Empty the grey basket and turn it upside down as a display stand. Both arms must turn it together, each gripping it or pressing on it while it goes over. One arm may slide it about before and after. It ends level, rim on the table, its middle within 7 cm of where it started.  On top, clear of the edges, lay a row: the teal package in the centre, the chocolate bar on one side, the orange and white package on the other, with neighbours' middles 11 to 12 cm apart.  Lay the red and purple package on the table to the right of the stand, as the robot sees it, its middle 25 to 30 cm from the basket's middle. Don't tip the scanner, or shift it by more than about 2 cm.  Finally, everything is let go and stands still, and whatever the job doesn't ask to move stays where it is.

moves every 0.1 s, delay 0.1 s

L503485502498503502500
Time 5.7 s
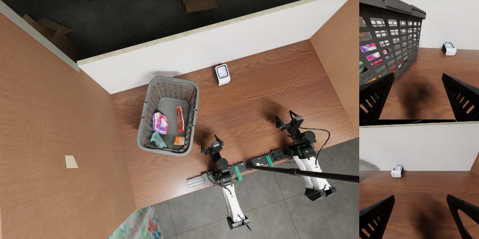C577 R665757321467512594594499533094 L545759282468517593594498533094

L506469503497506504500
L510438507495510509500
L513411509497514513500
L509405510496514515500
L505409509495513516500
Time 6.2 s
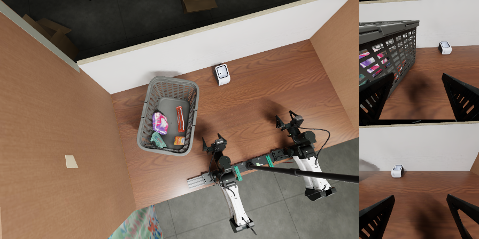C577 R665757321467512594594499533094 L547743284474525593597506525094

L498427509495510514500
L493439509495507512500
L483453509493503509500
L476457511492500507500
L458459514489496505500
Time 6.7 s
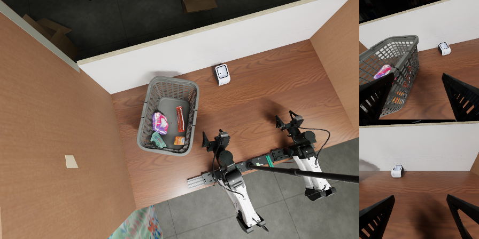C577 R665757321467512594594499533094 L542719287476535591596520518094

L444461516486494503500
L429466518485493500500
L422472519484494499500
L425484516486498498500
L430493514489501498500
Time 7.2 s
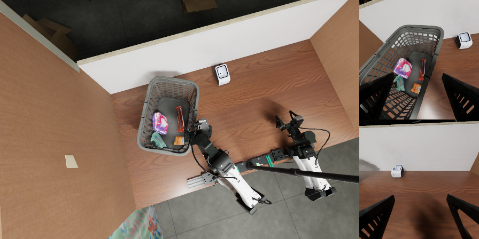C577 R665757321467512594594499533094 L514711293467560573594520526094

L440505510490504497500
L444515510490506496500
L442535510489509493500
L437548510489510492500
L443555510492510494500
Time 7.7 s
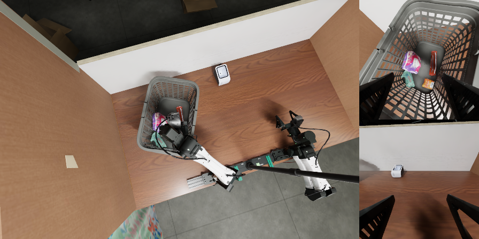C577 R665757321467512594594499533094 L487722295477578558597512522094

L452554510496509497500
L471539509500508500500
L482527509502506502500
L493514506503505501500
L499511503502503499500
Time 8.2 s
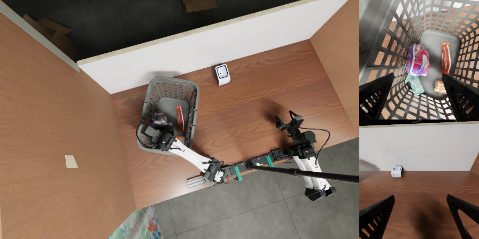C577 R665757321467512594594499533094 L472742298485584553599509515094

L499506502502502498500
L499505502
L499503502
L499504501
L498504501
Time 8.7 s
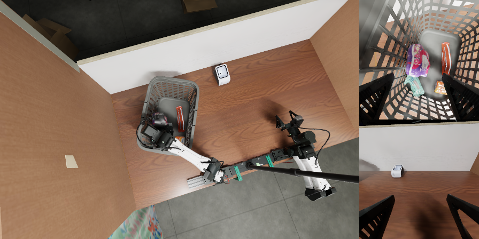C577 R665757321467512594594499533094 L472743298486583554599508513094

L499503501
L499502501
hold
hold
hold
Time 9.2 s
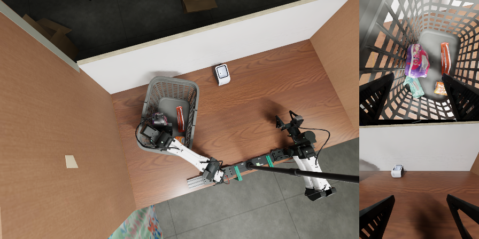C577 R665757321467512594594499533094 L472744299488583554599506513094

L498511502
L496524504
L498537504499501499500
L499540504
L499540504
L500540505498501498500
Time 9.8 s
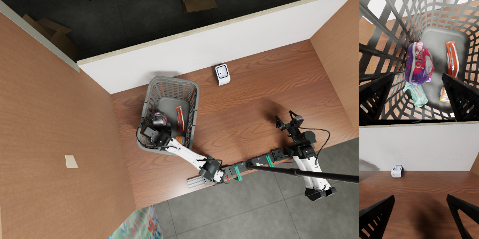C577 R665757321467512594594499533094 L469754301486582556599509512094

L502537505498501498500
L503533505
L504525504
L504520504
L507515503498501499495
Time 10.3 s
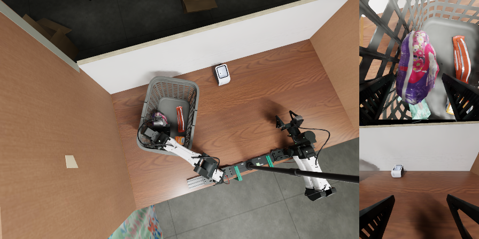C577 R665757321467512594594499533094 L468766302486582556599508512094

L511511503498500498495
L517508503498500498488
L521503504499500499491
L524497504499500500487
L524489504500499501491
